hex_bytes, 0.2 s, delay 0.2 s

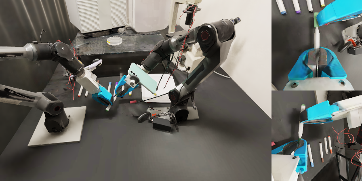R -93 513 617, -69 72 -9, -72 -65 23, 9. L -125 511 547, 54 84 5, 82 -51 -24, 10. Camera 569, -1 62 78, 100 1 0

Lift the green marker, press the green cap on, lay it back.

7F87FE7FC800800800FFF7F98027F8800800800FFF
